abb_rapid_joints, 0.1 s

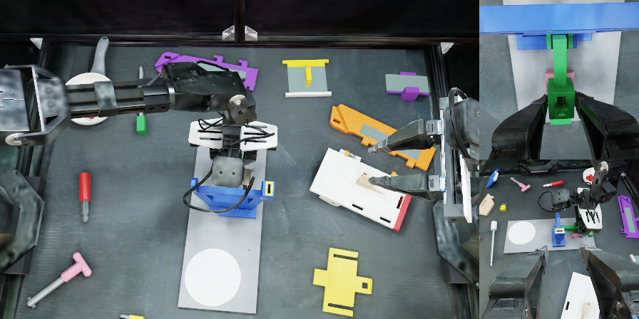R joints -9 -55 49 3 35 -4, 29 -193 306, 9 87 -49, 100 -9 2, 34. L joints 19 34 -12 -10 73 113, 124 3 53, -19 2 -98, 4 100 1, 26. Camera -173 -23 868, 35 2 -94, 2 -100 -1
T_ROB_R: MoveAbsJ [-8.7,-55.4,48.6,3.3,34.8,-4.3], vmax, fine, tool0;
T_ROB_R: g_MoveTo 34.2;
T_ROB_L: MoveAbsJ [18.7,33.8,-12.4,-10.2,73.0,113.1], vmax, fine, tool0;
T_ROB_L: g_MoveTo 25.9;

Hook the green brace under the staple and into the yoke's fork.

T_ROB_R: g_MoveTo 34.5;
T_ROB_L: MoveAbsJ [16.9,32.7,-10.2,-6.6,70.0,110.4], vmax, fine, tool0;
T_ROB_L: g_MoveTo 0.0;
